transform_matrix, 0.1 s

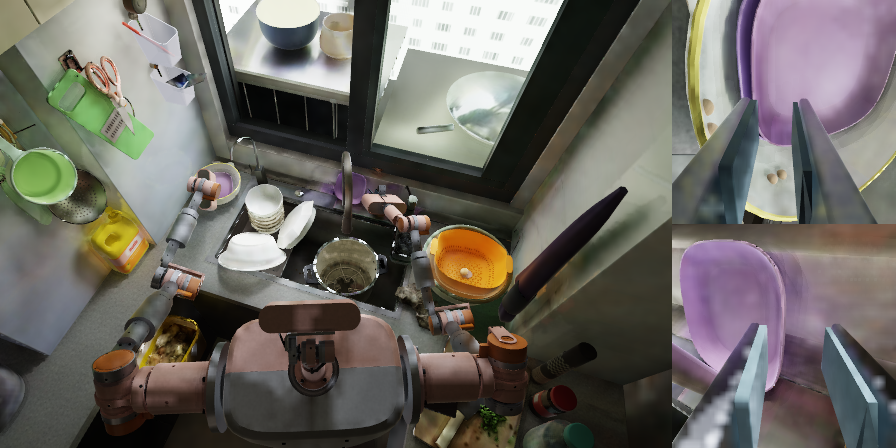R 770 -221 314, 85 22 -48, 11 -96 -24, 24. L 811 400 279, 54 1 -84, 84 3 54, 15. Camera -173 -20 1507, 56 -4 -83, -4 -100 2
right matrix: 0.516 0.111 0.849 0.770 -0.150 -0.964 0.217 -0.221 0.843 -0.240 -0.481 0.314; gripper: 0.024
left matrix: -0.033 0.840 0.541 0.811 0.999 0.032 0.012 0.400 -0.007 0.541 -0.841 0.279; gripper: 0.015

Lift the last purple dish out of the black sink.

right matrix: 0.515 0.092 0.852 0.790 -0.174 -0.962 0.209 -0.208 0.839 -0.256 -0.479 0.293
left matrix: -0.047 0.838 0.544 0.782 0.999 0.044 0.018 0.399 -0.008 0.544 -0.839 0.326; gripper: 0.013
